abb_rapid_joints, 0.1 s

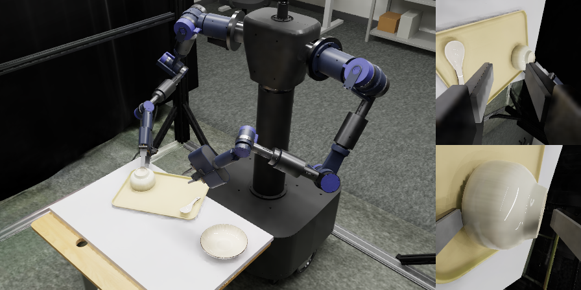R joints 78 -62 -86 -92 75 36 -145, 452 -334 58, 63 56 -54, 41 36 84, 85. L joints 54 87 -56 -89 -44 71 -68, 498 -6 204, 16 -73 -67, 13 -65 75, 31. Camera 1499 1040 1343, -62 -55 -56, -67 75 0
T_ROB_R: MoveAbsJ [78.0,-62.0,-86.0,-92.0,74.9,36.1,-145.2], vmax, fine, tool0;
T_ROB_R: g_MoveTo 85.2;
T_ROB_L: MoveAbsJ [53.6,86.6,-56.2,-89.1,-43.9,70.7,-67.7], vmax, fine, tool0;
T_ROB_L: g_MoveTo 30.7;

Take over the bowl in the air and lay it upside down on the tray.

T_ROB_R: MoveAbsJ [77.4,-62.0,-85.7,-92.4,75.3,36.0,-145.2], vmax, fine, tool0;
T_ROB_R: g_MoveTo 84.9;
T_ROB_L: MoveAbsJ [53.6,86.8,-55.9,-88.9,-43.8,70.8,-67.7], vmax, fine, tool0;
T_ROB_L: g_MoveTo 29.5;
